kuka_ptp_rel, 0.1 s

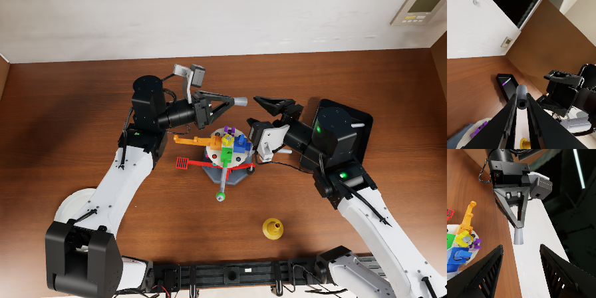R joints 17 67 52 2 -28 -66, 345 -57 327, 68 71 -20, 48 -23 85, 57. L joints -14 90 65 12 58 -30, 379 3 315, 28 -95 -12, -70 -29 66, 16. Camera 30 31 903, 37 -2 -93, -5 -100 0

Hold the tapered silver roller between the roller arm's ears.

R: GRIP(56.3)
L: GRIP(0.0)
